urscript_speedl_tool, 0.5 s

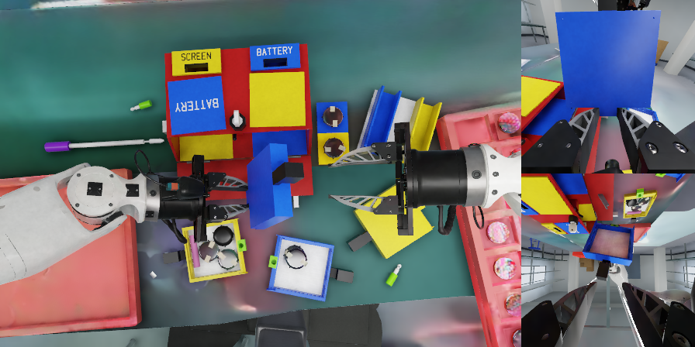R 76 552 44, -97 26 1, -1 0 -100, 41. L -59 711 23, 92 40 -1, 7 -18 -98, 24. Camera 868, -5 99 9, 100 5 0

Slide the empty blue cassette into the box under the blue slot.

speedl(in_tool([0.000, 0.000, 0.000, 0.00, 0.00, 0.00]), a=5) # right
rq_move(126) # right
speedl(in_tool([0.019, -0.018, 0.045, -0.02, 0.17, 0.23]), a=5) # left
rq_move(230) # left
